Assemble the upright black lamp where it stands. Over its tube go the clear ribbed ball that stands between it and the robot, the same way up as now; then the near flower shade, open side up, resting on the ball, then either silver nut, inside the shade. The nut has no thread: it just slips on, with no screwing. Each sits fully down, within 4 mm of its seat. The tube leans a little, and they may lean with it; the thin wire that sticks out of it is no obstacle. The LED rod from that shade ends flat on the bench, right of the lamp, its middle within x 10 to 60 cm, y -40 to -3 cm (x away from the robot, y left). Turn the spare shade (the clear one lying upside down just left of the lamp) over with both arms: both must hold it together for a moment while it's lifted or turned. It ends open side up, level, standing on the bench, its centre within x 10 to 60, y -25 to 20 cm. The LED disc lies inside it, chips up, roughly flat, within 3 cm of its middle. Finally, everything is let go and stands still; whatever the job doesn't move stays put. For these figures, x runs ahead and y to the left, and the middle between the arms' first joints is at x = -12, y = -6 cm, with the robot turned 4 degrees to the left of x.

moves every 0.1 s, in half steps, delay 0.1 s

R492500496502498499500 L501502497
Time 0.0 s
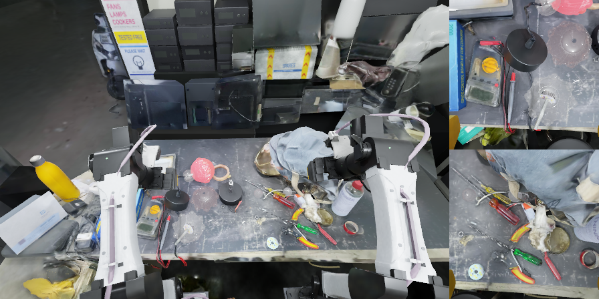C546 R576631350497587549600502503094 L440634349500589546600499500094

R484500491504496499500 L501506496498502501500
R474508486506492498500 L502512489496504501500
R462510482510488499500 L505520483495508504500
R450526480508486499500 L508532476491512505490
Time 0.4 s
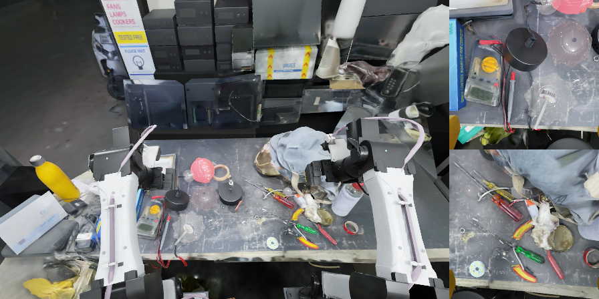C546 R573634348495587549600502507094 L441636348501590544600499500094

R444542480506484500500 L509538471490516508490
R432562477502482499495 L510550469486520509487
R425574474502480499495 L511562471482524509492
R418582472500478500494 L511572471478526510488
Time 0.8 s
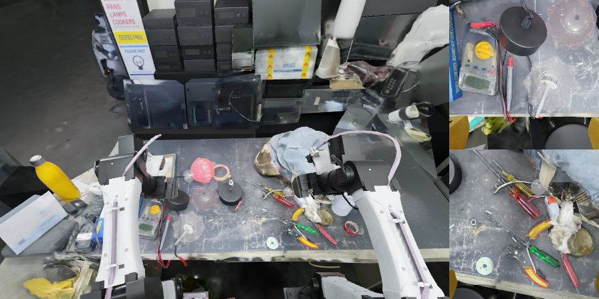C546 R561645345489587549598502520090 L442644343502594535600500493077

R415584471500478500500 L513576470478528510491
R413586471500478500500 L511580471476530511487
R413588471502480499500 L511582471474530511491
R415590471499482498495 L509586471472530510487
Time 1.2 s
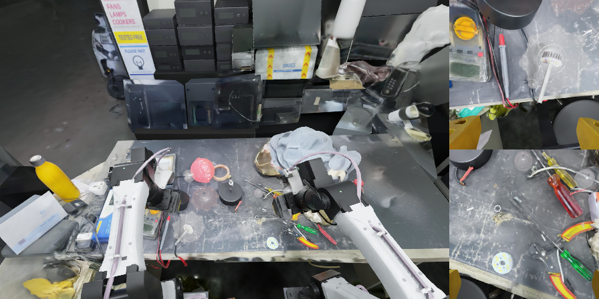C546 R545661340480587545593502537086 L444658338503598520598501481061

R416594473497482499495 L509590471470530511491
R418594474497482497495 L508588469471528508488
R420598473496482495500 L508584469473528508492
R431586474496486495500 L507572472477526508491
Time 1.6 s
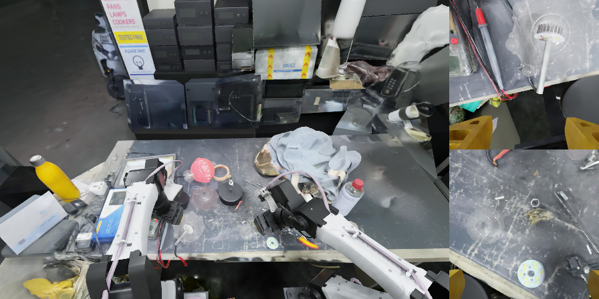C546 R530678335475588540586502550080 L446672333501600504595500469045

R441574477497488497500 L506564475479524507494
R452554483499490498500 L505552477483520506493
R459544487499492498500 L504544482485518505500
R472528493 L502532487489514504500
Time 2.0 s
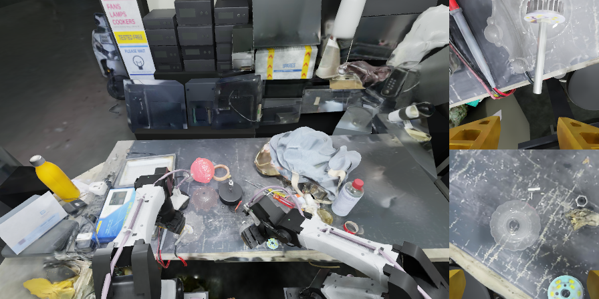C546 R521690331473589536582502557080 L447680330498600495592499461036

R481520494502496499500 L500524489492512503500
R492508503504500501500 L500516494494508502500
R500502506504502501500 L502512495496508501500
R501498508 L502510495496506501500
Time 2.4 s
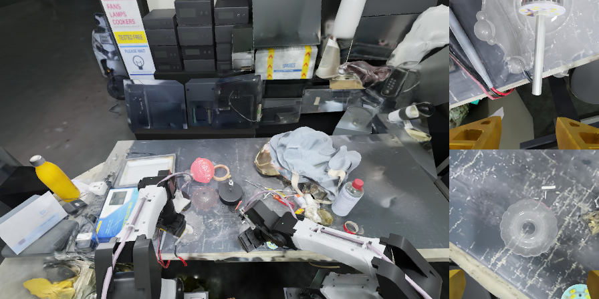C546 R519692331473590535581502558080 L447682329498600492591499459036

R500498506 L502508495498506501500
R498496507 L501508496498506501500
R498496507 L501508496498506501500
R498496507 L501508497
R498496507 L501508497
R498496507 L501508497
R499498504 L501508496
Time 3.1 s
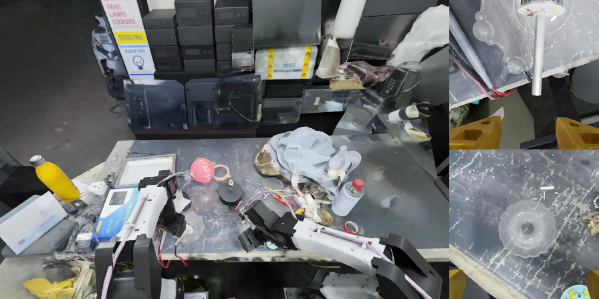C546 R519692331473589536582501558080 L447682329497600492591499458036

L501508496
L501506496
L501504497
L501504497
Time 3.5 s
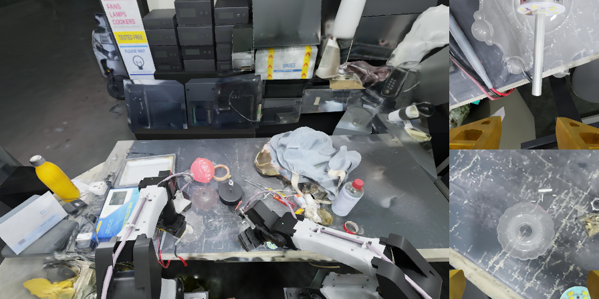C546 R519692331473589537582501557080 L447683329497600492590499457036

L501504497
L501504497
hold
hold
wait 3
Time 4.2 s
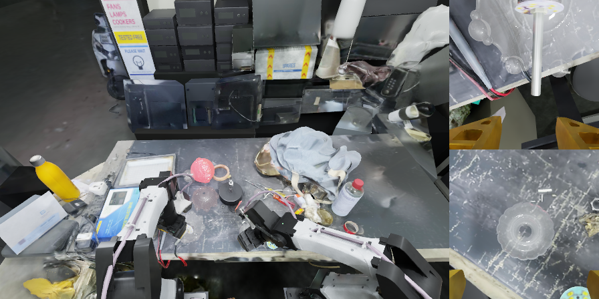C546 R519692331473589537582501557080 L447683329497600491590499456036

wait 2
R497504503500500500495 L502504499
R496508506500500500495 L502508499
R493520509497500499495 L504520494
R492532513 L506528492
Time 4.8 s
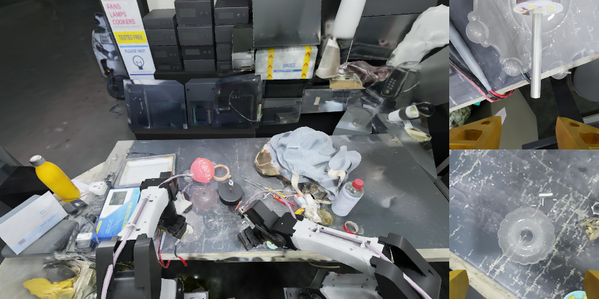C546 R518693332472588538582501557074 L448685329497600492589499455036

R491544516 L507538489498498501495
R492546513 L505538490500496500495
R497536510 L503528490
R498530507 L501524491
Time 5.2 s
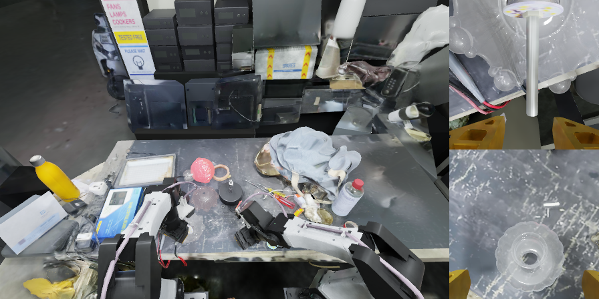C546 R516699335473589537582501557073 L448691327497600491589499454032

R497526510 L503522497
R496526508 L502522495
R499522504 L502516495
R499520503 L501514496
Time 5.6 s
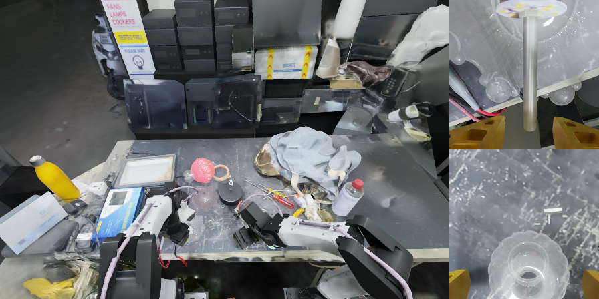C546 R515702337473589538583501556073 L449695327497600492589499454032

R499518504 L501514497
R499520504 L501514497
R501518502 L501510497
R500516500 L499508498
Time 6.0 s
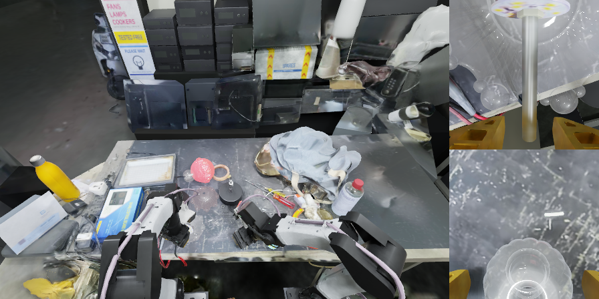C546 R514705338473589538583501556073 L449697326496600492589499454032

R500514500 L499508498
R500510500 L499506498
R500510500 L499504498
R502508499
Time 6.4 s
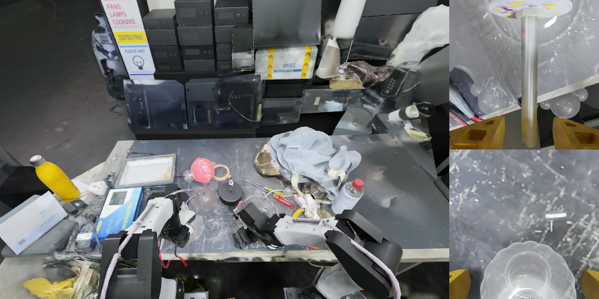C546 R514706338473589538583501556073 L449698326496600492589499454032

R502506499
R502506499
R499504498
R499506498
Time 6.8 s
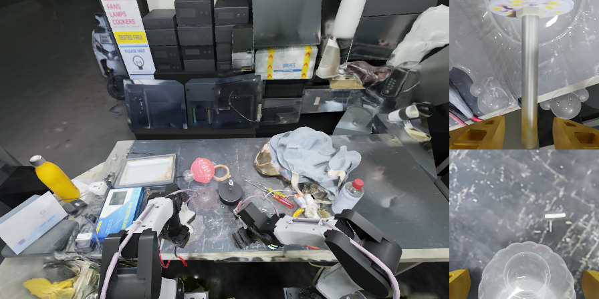C546 R514706338474589538583501556073 L449698326497600491589499455032

R499504498
R499504498
R499504498
R499504498
R499504498
R500504500
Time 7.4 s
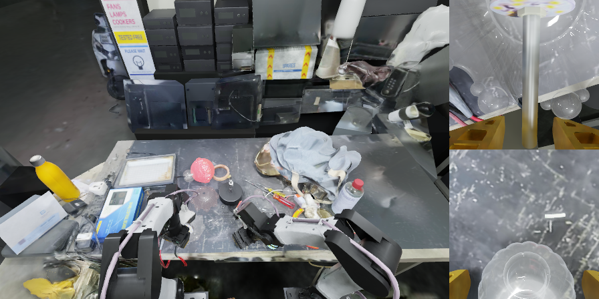C546 R514706338474589538583500556073 L449698326496600491590499456032

hold
hold
hold
hold
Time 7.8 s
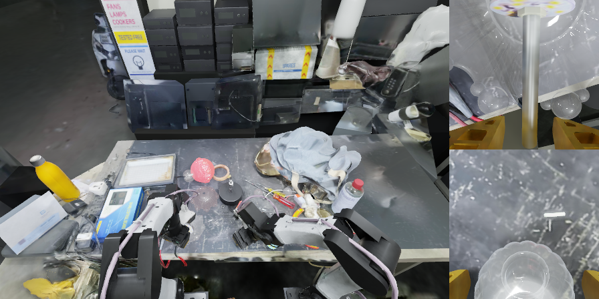C546 R514706338474589537582500557073 L449698326496600491590499456032

R498500501500500500494 L500500500500500500494
R498498501500500500494 L500500500500500500494
R498498501501500502488 L500500500500500500488
R498498501501500502488 L500500500500500500488
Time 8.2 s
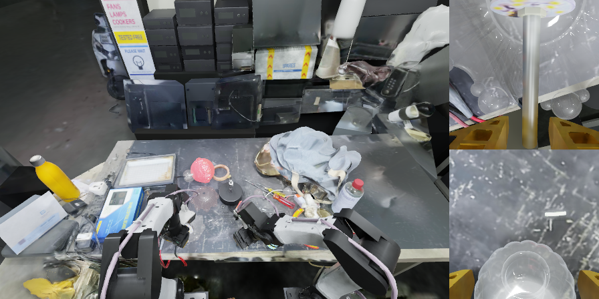C546 R514707338474589537582501557063 L449698326496600491590499456022

R498498501500500500488 L500500500500500500488
R498498501500500500488 L500500500500500500491
R498498501503500501488 L502500499500500500493
R498498501503500501488 L502500499500500500495
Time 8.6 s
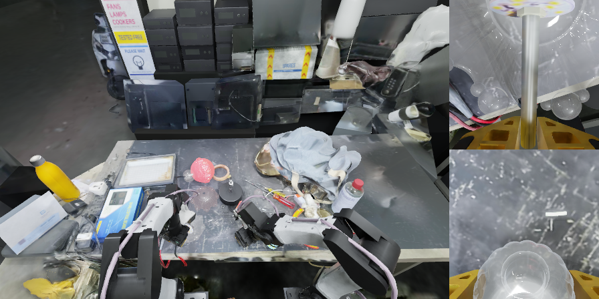C546 R514707338474589536582501557052 L449698326497600491590499456009

R500498500500500500494 L500500500500500500495
R500498500500500500494 L500500500500500500495
R491476510506500504494 L498488505506498498504
R483454517509500507504 L497476510512498498500
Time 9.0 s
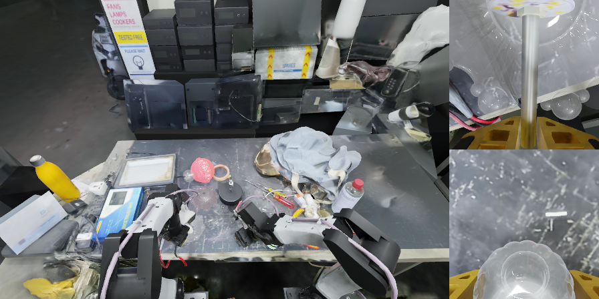C546 R514707338474589536582501557052 L449698326497600491590499456009

R477418525512500510500 L497448520524498496500
R470384536520500514500 L496420529537498491500
R464362549528500518500 L508420523538498487500
R471364549529500515500 L521430518535500485500
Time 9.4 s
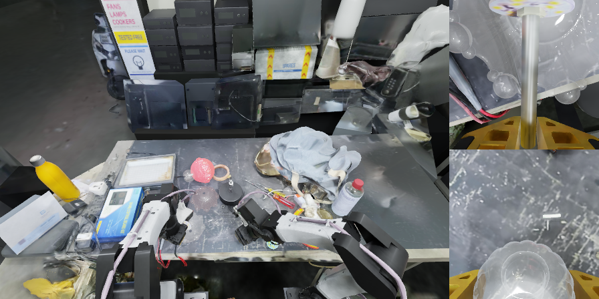C546 R513697339471588539582501558052 L448691328498600504591503459009

R481382541525500510500 L527444510529500485500
R486386543527502510500 L538458506525494487500
R486382550531502508500 L549470500521488488500
R487376552533502509500 L559480494521482486500
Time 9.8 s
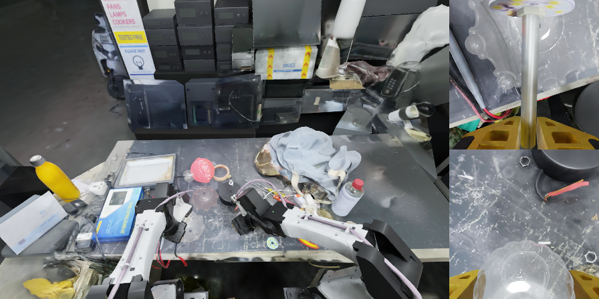C546 R510684344468583545581499559052 L452684328502598517592505460009

R490398542528502507500 L542490493513484489500
R490402544527502505500 L549494493513476489500
R490400550527502503500 L562500495516470490500
R488396555529504504500 L563500492517468490500
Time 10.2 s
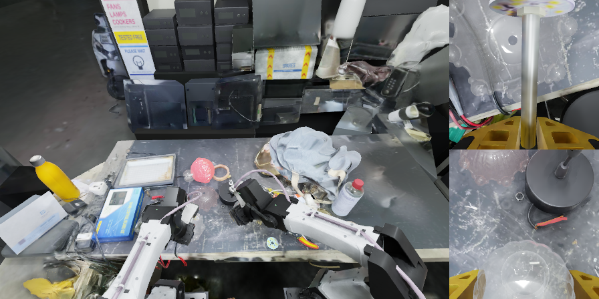C546 R509675348466579551580496560052 L460684327506597524594503465009

R480402564525504504500 L559502492516458492500
R476418570519504500500 L559504492517454494500
R478430569516504498500 L553506494515454495500
R475436573515502499500 L552502498518450496500
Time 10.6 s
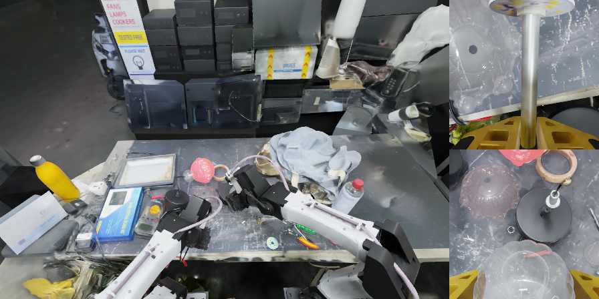C546 R504663359466574558580491559052 L474686324506594532597501477009

R472438576513502502500 L559500504521448494500
R472444571511502502500 L553498506520452495500
R476458557510502503500 L554494515521454493500
R479468548508500504500 L564488524522458490500
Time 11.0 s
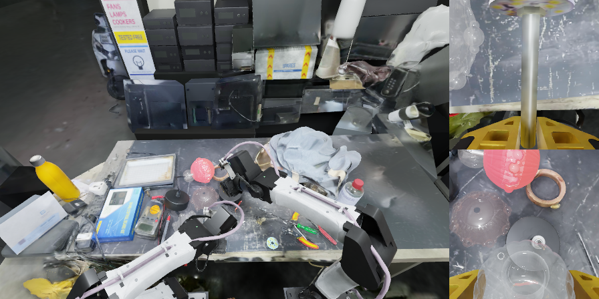C546 R501660368467572561581489558052 L483689323501593538600502492009

R478474546508500504500 L578482527525464487500
R486486537508500504500 L584486534523470487500
R488494526506500504500 L582496534520476491500
R493500517505500502500 L580506535516482492500
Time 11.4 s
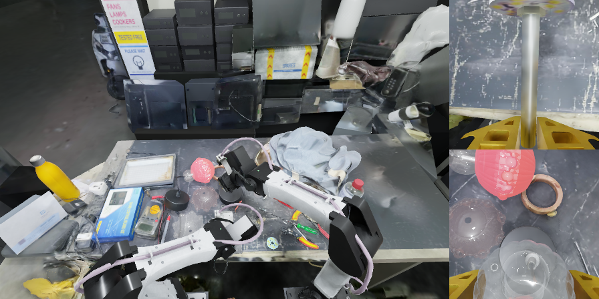C546 R499662374468573561581487557052 L495692324497590543600500506009

R496498512 L558498526513486493500
R498508507501500502500 L559502528511490494500
R503516501500500500500 L566508531511494494500
R504522499 L568512531511498494500
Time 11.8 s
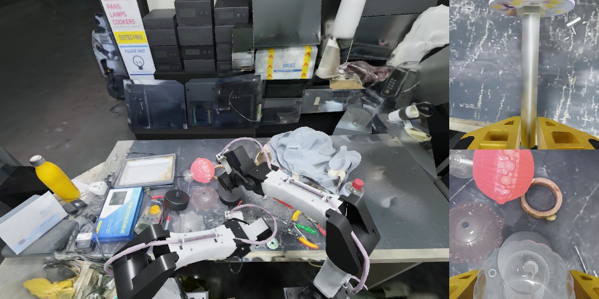C546 R499663375468572561581487557052 L506698328496589545599499512009

R504516499 L556518525509498497500
R500504500 L546516522509498497500
L538508518508498497500
R499496503 L522506513508500497500
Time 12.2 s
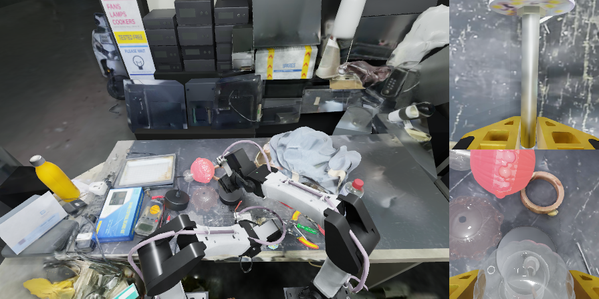C546 R500665375469573560581487558052 L511704329495589545599499512009

R499496503 L517502511508500497500
R499496503 L507506508506500500500
R499496503 L497510503504500505500
R499496503 L496506501504500505500
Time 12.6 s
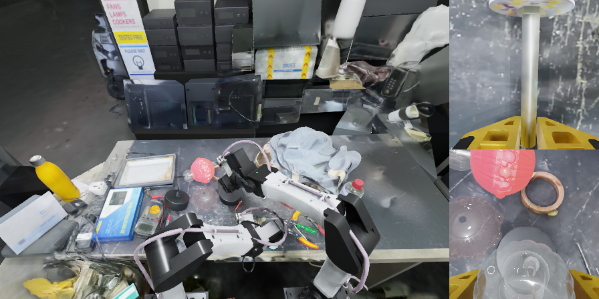C546 R499665375468573561581487558052 L513706330497589546599497513009

L491508499504500505500
L489508500504500505500
L486510497503500508500
L487510498503500508500
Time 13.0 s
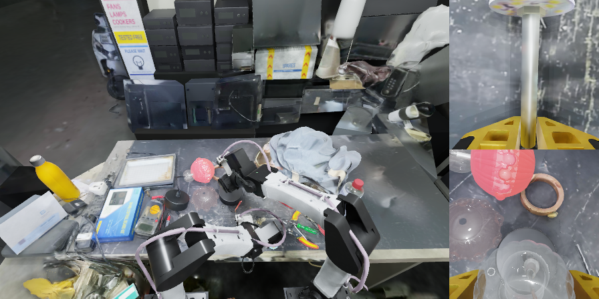C546 R499665375468573561581487558052 L512708329495589546599499513009

L491506499504500505500
L494502500504500505500
L497498503505502502500
L499498503505502502500
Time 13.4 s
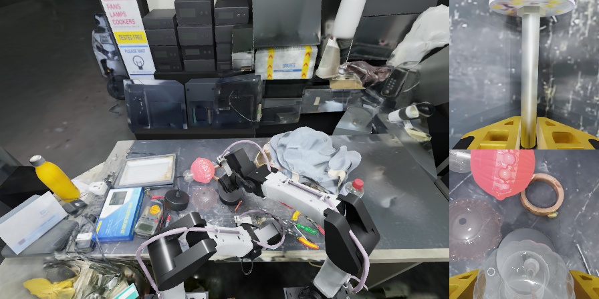C546 R499665375468573561581487558052 L511709329494589545599500513009

L497498503506502504500
L497496503
L497496503
L497496503
L496498501
L497498503
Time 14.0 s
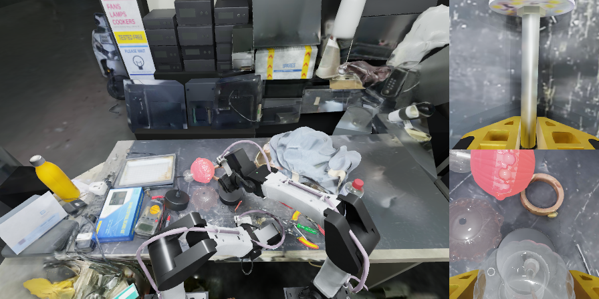C546 R499665375468573561581487558052 L511709329494589546599500513009

L496498501
L499498503
hold
R500500500 L498498501503500503518
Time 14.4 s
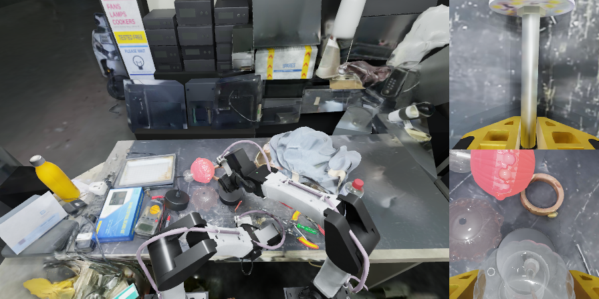C546 R499665375468573561581487558052 L511709329494588546599500513009

R501502502 L498498501503500501518
R503506503499502498500 L498496501503500501511
R503510503
R503514503498502494500 L507480502504500499500
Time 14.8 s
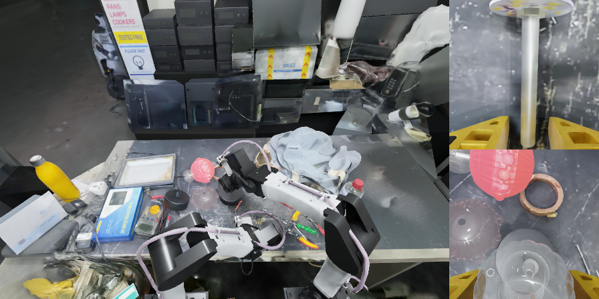C546 R500665375468572561581487557052 L511709329494588547599500513026

R503518503498502494500 L518464502506500494500
R504522505497502492500 L522434501507500489500
R505528507497504492500 L526404501511500483500
R505526507497504492500 L531410508512500481500
R505524507497504492500 L508418506509498484500
